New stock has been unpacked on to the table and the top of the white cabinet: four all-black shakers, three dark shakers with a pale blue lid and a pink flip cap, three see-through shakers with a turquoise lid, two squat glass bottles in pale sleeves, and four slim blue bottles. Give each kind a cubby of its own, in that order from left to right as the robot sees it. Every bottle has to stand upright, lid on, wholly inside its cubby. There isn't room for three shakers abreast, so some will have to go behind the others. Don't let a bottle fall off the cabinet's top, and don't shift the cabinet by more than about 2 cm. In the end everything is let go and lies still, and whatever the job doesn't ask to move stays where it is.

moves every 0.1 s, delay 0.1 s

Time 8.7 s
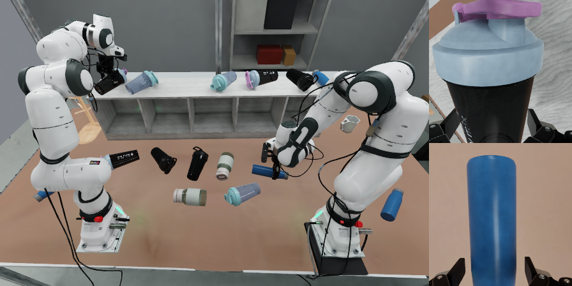C545 R585740422500600499524501597079e622576379 L345652519477597493586516452088e369586404

R500502500 L498502493503497500500
R499500499 L498500494503497500500
L499500494503497500500
L499500494503497500500
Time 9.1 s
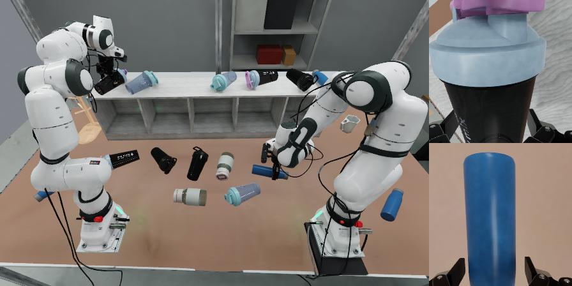C545 R585741423500600499524501597079e621576381 L345653518477597493586517452088e368585404

L499501493502498500500
L500503493
L501504495
L501505498
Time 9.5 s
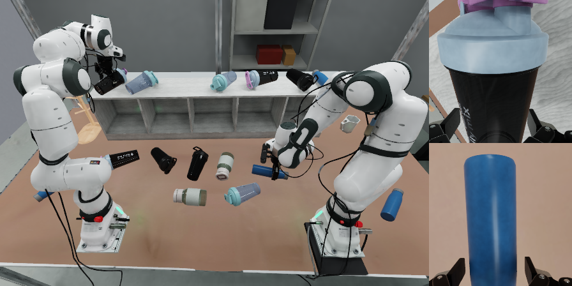C545 R585741422500600499525500597079e621576381 L344652517477597495587518454088e369584401

L502504500
L501502502
L501500502
L501499503
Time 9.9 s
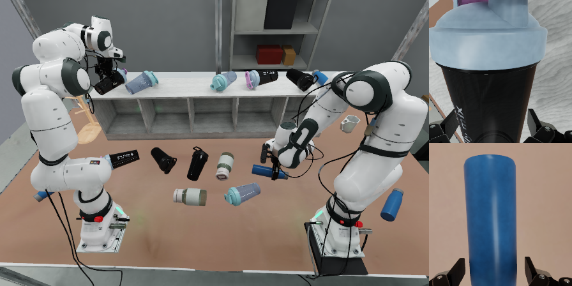C545 R585741423500600499525500597079e621576381 L344653516477597495587518454088e369583400

L501499503
L501499503
L501499503
L501499503
L501499503
L501500502
L501500502
L501501502
L501501501
L501501501
L500502501
R500499500501500500460 L500502501499500499460
R500499500501500500460 L500502501499500499460
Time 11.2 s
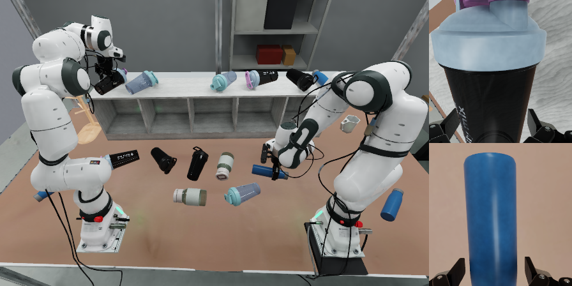C545 R585741422500600500525500597079e621576381 L344653517477597495587518454088e369583400

R501499500500501500460 L500501500499500499460
R501499501500501500460 L501501500500500499460
R501500501500501500460 L500501500500500499460
R501500501500501500460 L500501500500500499460
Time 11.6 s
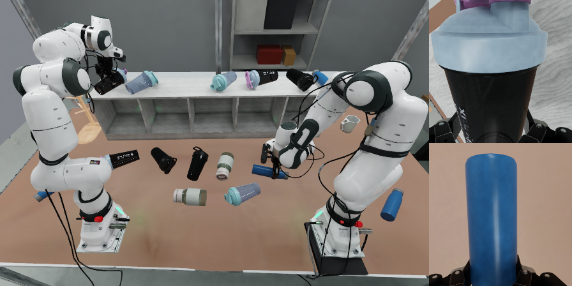C545 R585741422500600500524500597052e621576381 L344653517477597495587518455077e368584401

R501500501500501500460
hold
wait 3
R500490500 L501491499
R499480499 L501481499
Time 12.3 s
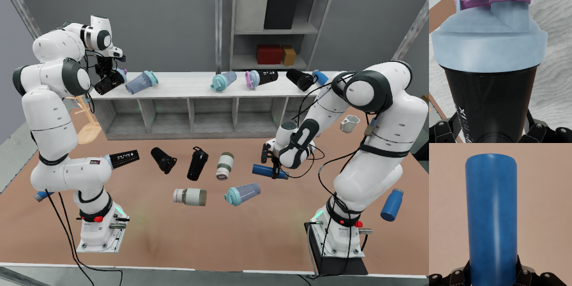C545 R585741423500600500525500597052e622576380 L344653517478597495588517455077e368584401

R500465500500498499490 L501466499501501499490
R501453499500495497490 L501454500503502498490
R507453506503489492490 L512453497510502495490
R512458513505484487490 L522457492517502491490
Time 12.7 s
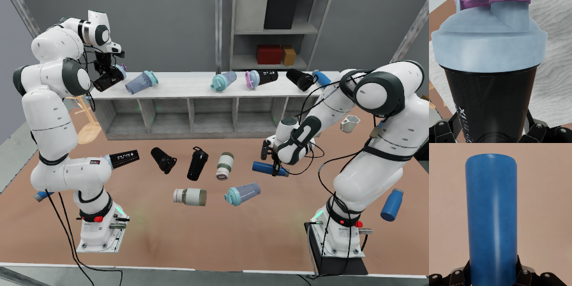C545 R585733423502600500525500597052e624573373 L345646518481598496588516455077e368583400

R517469519506483484490 L532463483519502492490
R518479523505486484490 L536469473520501494490
R515485526504488485490 L538475465518500497490
R513488527504489485490 L540481460518498498490
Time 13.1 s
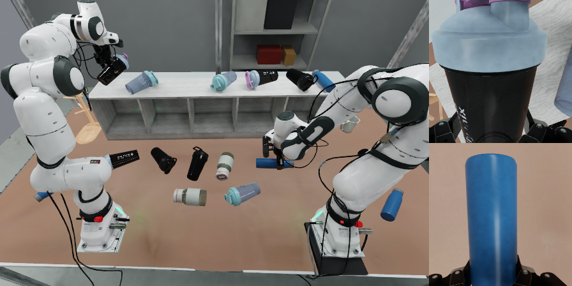C545 R590724427515599507509491599052e629571363 L355636519492599514589514456077e370578390

R512489529505489485490 L540486459518496498490
R512489529505489485490 L540488458518495498490
R507493523503492488490 L529492463514495499490
R508494523503492488490 L529494462514494500490
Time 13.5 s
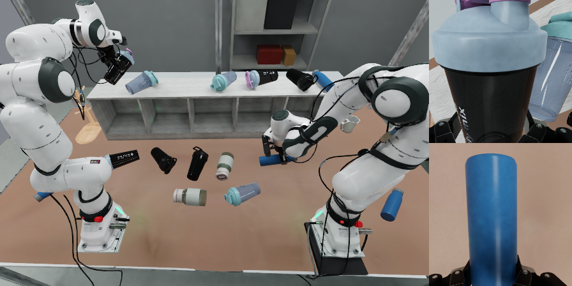C545 R596720434527595515497486599052e629571363 L368631513495595529589517459077e374572373

R509494525504491487490 L531495463515493499490
R511494528505491486490 L536495462517493498490
R507497524503493489490 L529496465514494499490
R506497525503493489490 L529498462515494499490
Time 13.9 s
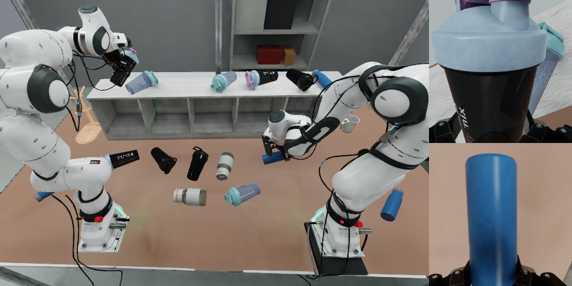C545 R600717439536591522488482597052e629571363 L378630507495591541591520465077e378570360

R508496528504492488490 L530500461516493499490
R510495530505491486490 L533502459518492498490
R506497525504493488490 L525502463515493499490
R506497525504493488490 L524506461515493499490
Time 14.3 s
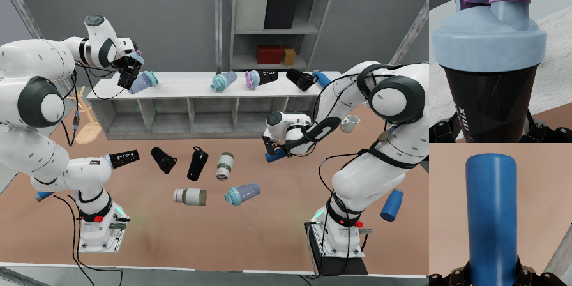C545 R605715445544585529478479595052e628571365 L389631501495585552593522472077e381571347

R508495528504492487490 L523508462517492500490
R510494531505491486490 L526512461519491499490
R507496526504493489490 L517509465515492501490
R507496526505492489490 L512513466515492502490
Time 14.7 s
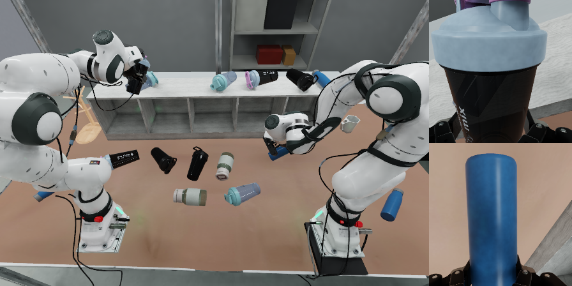C545 R609712450550578536469477592052e628571367 L400634494496578562596521480077e385573337

R508495528505491488490 L510515468516491502490
R511493530506491486490 L513519469518490501490
R507496525505493489490 L506515473515492502490
R507495527505493489490 L504517474515492503490
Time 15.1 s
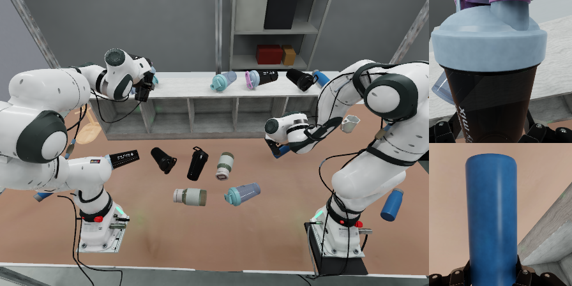C545 R614710456555570545459476588052e627572368 L409641488493571570597520489077e391576329

R509494529506491488490 L503519476516492502490
R511492531507491486490 L505521477517491502490
R514491534508490485490 L505527478517491502490
R515490535508489484490 L503529479517491502490
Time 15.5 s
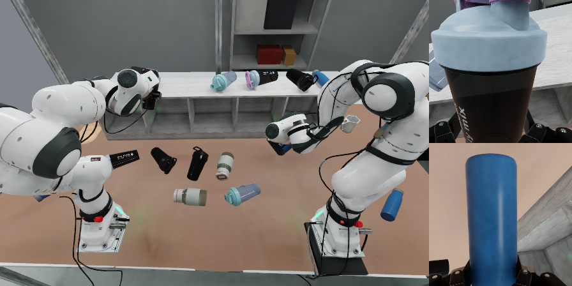C545 R618706462559560554449476582052e627572370 L416650483491564576598518497077e400581325

R513493532507490486490 L497522483516492502490
R514492532507490486490 L495522486515492502490
R516491533508489485490 L495522489516492502490
R514492529507490487490 L493517491515493502490
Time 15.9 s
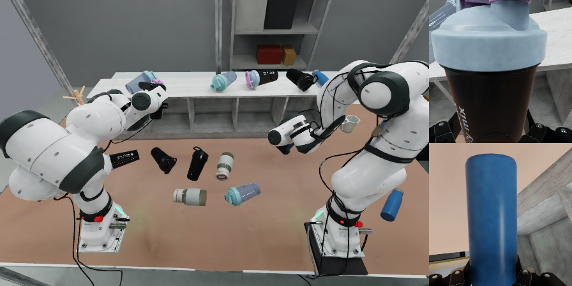C545 R624702470560547565437478574052e626573373 L423662480488558581599516503077e413588323

R515493528507490487490 L493520493515493502490
R516492528508489486490 L492520495516493502490
R515492526508489487490 L491518497516494501490
R515493525507489487490 L491519500517494502490
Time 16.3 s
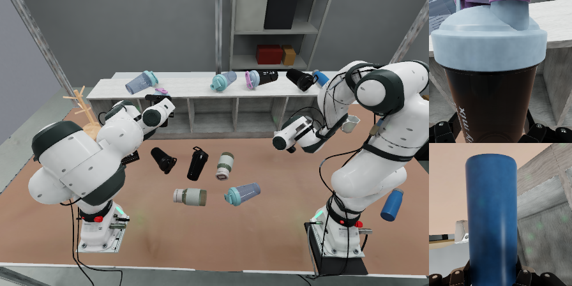C545 R629698477558534574427482565052e627574376 L428674478486553583599512509077e425598322

R514494524507489487490 L490520503517494502490
R513493525508489487490 L492521505518494502490
R508497519506492491490 L490508507516496503490
R507498518505492491490 L492507511517497503490
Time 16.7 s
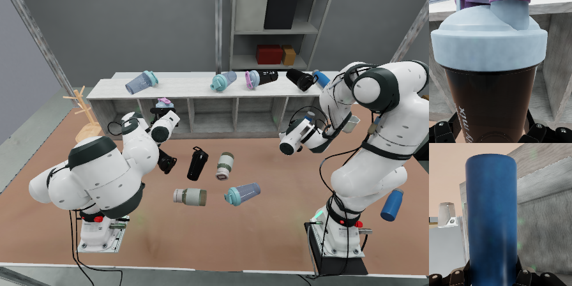C545 R635694483553521582418487556052e627575379 L431688477484548586599508514077e436611322

R506497520506490490490 L494508514517497502490
R508496521507490489490 L496512515517498501490
R508499517506492491490 L494508515516498502490
R506501515505492492490 L492503517517500502490
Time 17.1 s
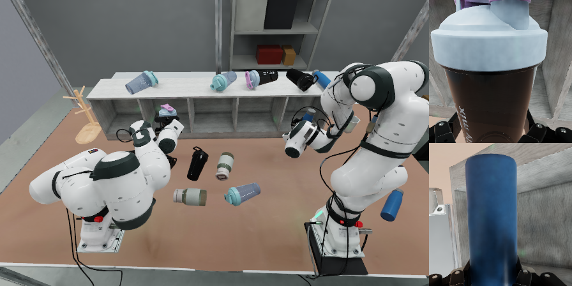C545 R637692488547512587413492548052e628576382 L435698477482544588598505517077e443625321

R502502514504492493490 L491497518517501502490
R501502512504493493490 L491494517516501502490
R501502511504494494490 L490491517515501502490
R500503510504494495490 L490487515514502502490
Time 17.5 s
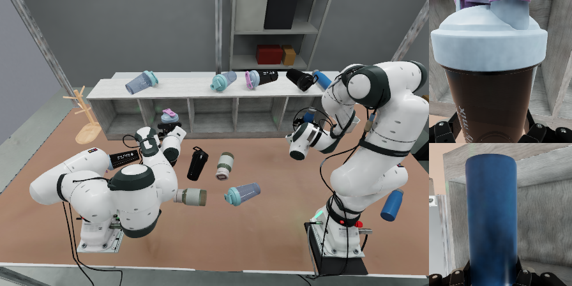C545 R639691490542506591409496542052e629577385 L436706479482538591598503518077e446638321

R500503509503495496490 L490484514514502502490
R500503508503496496490 L489483513513502501490
R500503508503496496490 L489483513513502501490
R499503508503496496490 L490483513512502502490
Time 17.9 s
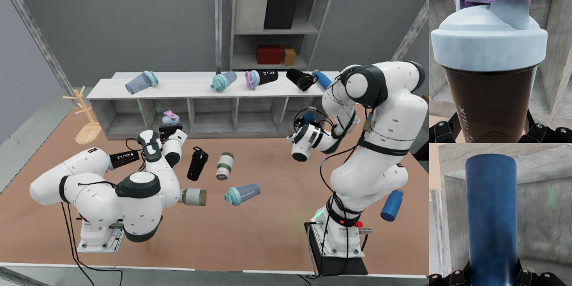C545 R640691492539503592408498539052e629577387 L437709480483535592598501518077e448645321

R500504507502496497490 L489482513512502502490
R500504506502497498490 L489478512511502502490
R499504506502497498490 L487476511511502502490
R499503505502498498490 L487474511510502503490
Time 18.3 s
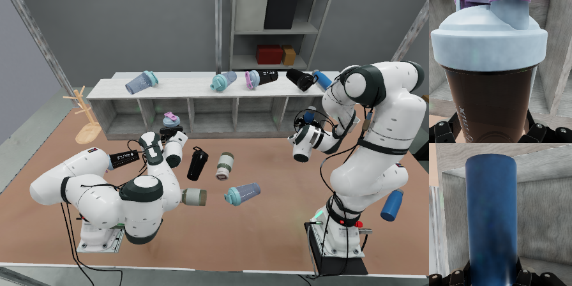C545 R640690493537501593407499537052e629578388 L438712481483533593598499518077e448649321

R498503505 L487474510510501503490
R498504504 L487474509510501502490
R499504504 L487474509510501502490
R499504504 L487475508509502503490
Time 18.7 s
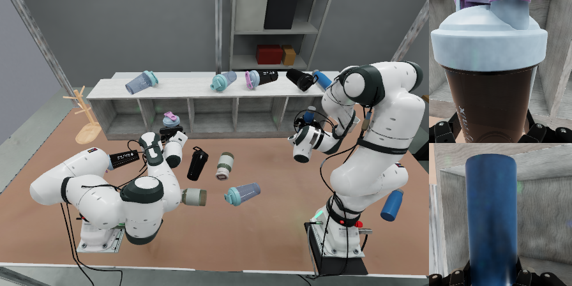C545 R640691493536500593407500536052e629578389 L438711482484532593598498518077e448651321

R500502504 L488478506508501504490
R499500504 L489483503506501503490
R499499504 L493489500503500503490
R499498503 L497495498
